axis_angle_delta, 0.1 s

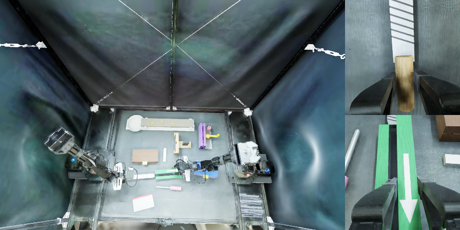R -30 -21 42, -8 84 -53, 100 10 0, 23. L -79 291 26, 3 -26 -97, -100 -10 0, 22. Camera -218 -1 1239, 44 -1 -90, 2 -100 2

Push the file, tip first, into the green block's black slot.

right position: -0.1 -0.4 0.0; rotation: -0.20 0.97 0.10 0.2; gripper: 2.1
left position: 0.0 -0.1 0.1; rotation: -0.48 0.67 -0.56 0.1; gripper: 0.0
